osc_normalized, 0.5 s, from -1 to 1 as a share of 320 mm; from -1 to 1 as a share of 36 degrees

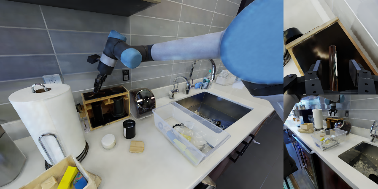R 812 348 400, 27 38 -88, 82 -57 0, 40. Camera 232 462 636, 73 -52 -45, -58 -82 2

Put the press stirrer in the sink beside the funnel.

[0.000, 0.004, -0.015, 0.000, 0.000, 0.000, 0.07]
